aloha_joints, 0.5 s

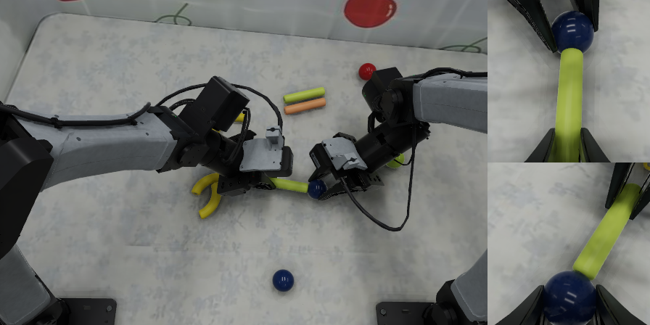R joints 14 106 56 -51 -46 -105, 222 -130 33, -31 67 -68, 91 40 -2, 34. L joints -44 107 57 -10 34 43, 233 -39 35, -8 -69 -72, -100 10 1, 17. Camera -20 -1 678, 41 1 -91, 1 -100 -1
[-0.760, 1.869, 0.999, -0.175, 0.586, 0.744, 0.17, 0.242, 1.858, 0.980, -0.898, -0.812, -1.825, 0.35]

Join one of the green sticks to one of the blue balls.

[-0.757, 1.873, 0.997, -0.169, 0.590, 0.744, 0.32, 0.242, 1.858, 0.980, -0.894, -0.808, -1.825, 0.24]
